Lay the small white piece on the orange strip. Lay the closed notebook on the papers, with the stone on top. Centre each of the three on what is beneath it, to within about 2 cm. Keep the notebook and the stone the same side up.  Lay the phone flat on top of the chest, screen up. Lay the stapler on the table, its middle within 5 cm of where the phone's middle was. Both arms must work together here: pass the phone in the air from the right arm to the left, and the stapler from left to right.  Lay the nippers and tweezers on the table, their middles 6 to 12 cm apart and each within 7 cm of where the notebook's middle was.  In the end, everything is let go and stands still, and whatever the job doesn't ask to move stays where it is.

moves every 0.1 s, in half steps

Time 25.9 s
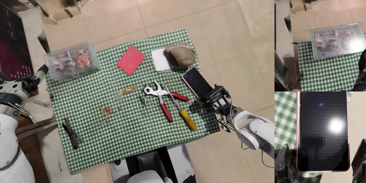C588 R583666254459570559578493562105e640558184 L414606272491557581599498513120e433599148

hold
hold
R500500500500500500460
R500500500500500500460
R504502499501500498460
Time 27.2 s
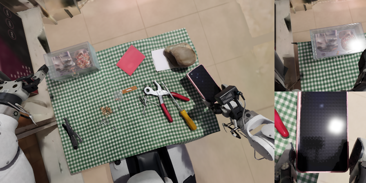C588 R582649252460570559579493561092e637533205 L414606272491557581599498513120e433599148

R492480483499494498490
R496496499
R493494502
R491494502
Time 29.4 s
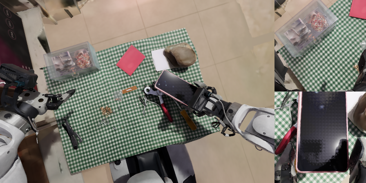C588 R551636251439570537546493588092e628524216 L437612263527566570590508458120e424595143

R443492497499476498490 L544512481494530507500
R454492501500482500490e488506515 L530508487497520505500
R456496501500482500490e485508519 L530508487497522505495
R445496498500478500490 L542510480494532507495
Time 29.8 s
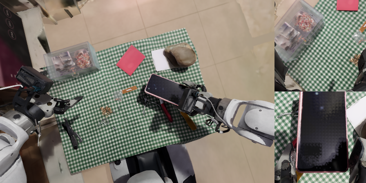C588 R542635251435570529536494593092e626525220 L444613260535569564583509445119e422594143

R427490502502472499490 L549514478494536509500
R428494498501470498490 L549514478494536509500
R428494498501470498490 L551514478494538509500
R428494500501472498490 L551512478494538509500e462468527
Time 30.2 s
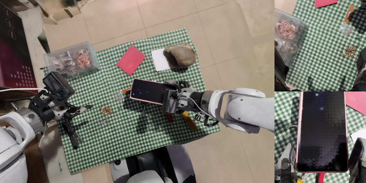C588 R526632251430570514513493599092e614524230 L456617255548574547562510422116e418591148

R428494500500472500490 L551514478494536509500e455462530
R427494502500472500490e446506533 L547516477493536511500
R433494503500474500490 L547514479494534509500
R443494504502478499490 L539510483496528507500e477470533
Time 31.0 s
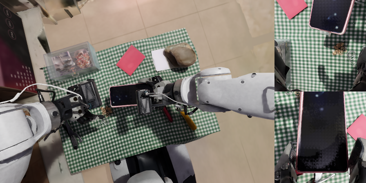C588 R506630251429570495486493599092e598524238 L470621248554581524530508405116e410582158

R475498502500490500490 L518504494499512502500e483474518
R481500501500492500490 L514502495499508502500e477468517
R483500502 L503504495499508504500
R485500500500496500490 L507502496499508502500
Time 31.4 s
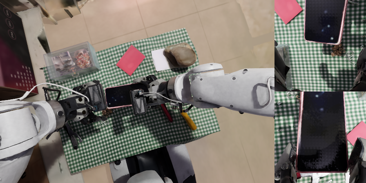C588 R502629251429570492482493598092e594524240 L473621247555581520524507403116e407578161

R485500500500494500490 L509502496498508501500
R487500503501494498490 L511502497498508501500e487476517
R491500502 L508502500e481470516
R496500501 L498502499
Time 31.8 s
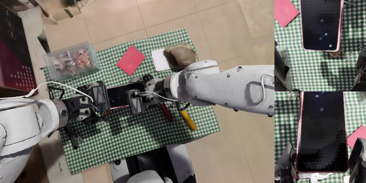C588 R500629251430570490478493597092e592524240 L475622246555582517520506402116e406575163

hold
hold
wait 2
L515518506502502492500
L530538510505504483500
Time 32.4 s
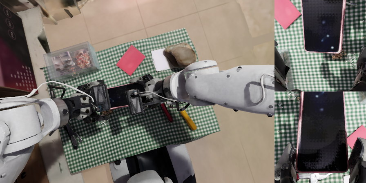C588 R500629251430571490479493597092e592524240 L477623248558580518519508402116e406575163

L522534502500502485500
L519532499499500487500e499498502
L521528506502502486500e496492507
L516536502501504488500
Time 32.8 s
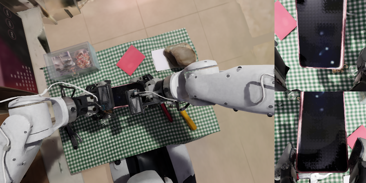C588 R500629251430571490479493597092e592524240 L481629248566573518518508402116e408577163

L510522503500502492500
L513518499498500493500e496488509
L512516503500500494500e490482514
L506518502501502496500
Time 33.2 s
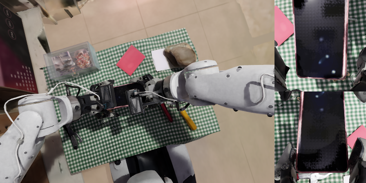C588 R500629251430571490479493597092e592524240 L484632249570569517518507402116e408576165

L506516502501500496500
L510514503500500494500
L510516501500502494500e494482515
L508516500500502494500e491476518
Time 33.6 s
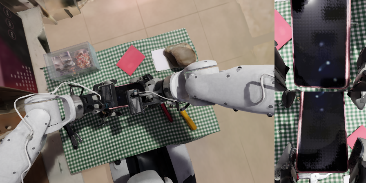C588 R500629251430571490479493597092e592524240 L486635249573566518518507402116e408576166

L500512500
L500508500500500500460
L500502500500500500460
L500500500500500500460
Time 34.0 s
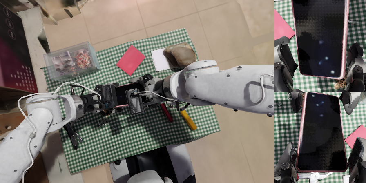C588 R500629251430571490479493597090e592524240 L486636249574565517517507402080e408574167

R500500500499498502460 L500500500500500500460
R501500498499498502460 L500500500500500500460
R502504501500500500460 L500500500500500500460
R502502501500500500460 L500500500500500500460
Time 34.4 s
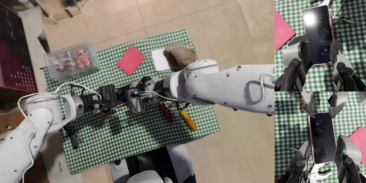C588 R500629251429570489478493597033e592524240 L486636249574565517517507402022e408574167

R502502499500500500460 L500500500500500500470
R502502501500500500475 L500500500500500500487
R502500501500500500493
R500500500
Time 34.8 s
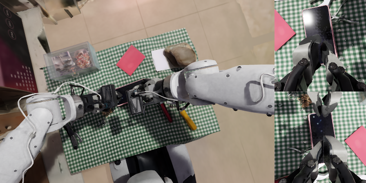C588 R500629251429570489478493597000e592524240 L486636250574565517517507402000e407574167

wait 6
L485488496499496504528
L469474492500494508528
R502528507501496498535 L461464490502494509540
R505554514499490498535 L461462490502494509533e460456486
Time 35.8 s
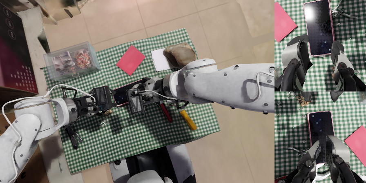C588 R500630252430570489477493597008e591525241 L481633248570569519520507402033e404571164

R504544507499494498527 L476476496501498504522e472460497
R504542507499496498540 L477482494500500506536
R504542507498492499537 L477480492500496506529
R504544509499492498525e463522509 L475478493500496506518
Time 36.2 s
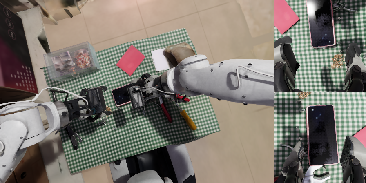C588 R501640254431571484471494596067e586531243 L475628246566572521523508403081e399565162

R502528507501496498507e467506506 L486486496
R501522504501498498536 L488488499501498502529
R503522505498498499536 L486488496501498504529e486474498
R503522503498496499524 L486486498501498504519e485472500
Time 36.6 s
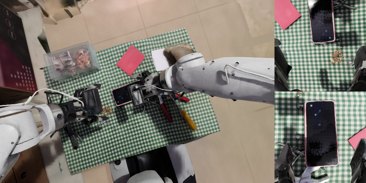C588 R501645255432571482469495595103e581533244 L473625246564573523524509403110e397562161

R503520503501496498506e474506504 L488490499
R501518502e470502503 L492492498
R501516504 L492492498
R502514507500498500500 L493492496499498502500
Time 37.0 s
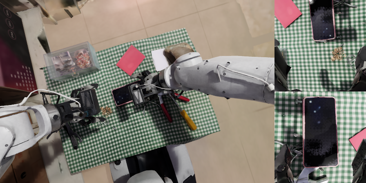C588 R501648256433572481467495594106e577535244 L471624245563574523524509403111e395559161

R501516502 L490492497
R502512501e477502500 L494494498e493482502
R501506498e481496501 L496496501e495484505
hold
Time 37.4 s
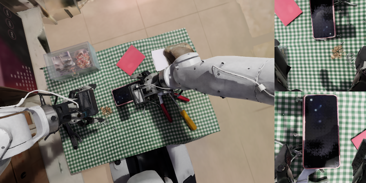C588 R502650256433571480467495594106e574536244 L470623245563574523525509404111e394557161

R501498504
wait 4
R493524496498498499500
R487542493
R488538489
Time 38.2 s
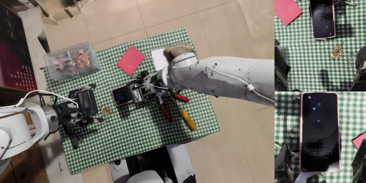C588 R500654256434572479466496594106e572539244 L470623245563574523525509404111e394557161

R490532489
R489530493e466520497
R490530491e462518496
R496528493
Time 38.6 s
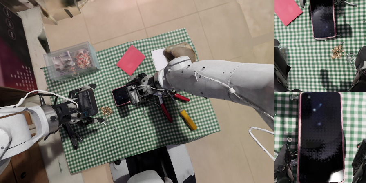C588 R498659255433571479466496594106e567543244 L470623245563574523525509404111e394557161

R498522493499498498500
R500518494
R499516498
R501516498e478508496
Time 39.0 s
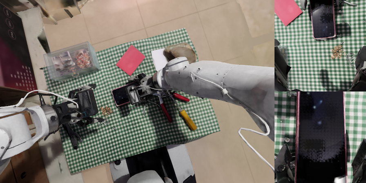C588 R498662255434572478466496594106e565546243 L470623245563574523525509404111e394557161

R501512496e476502496
R503512497
R503512497
R501508496
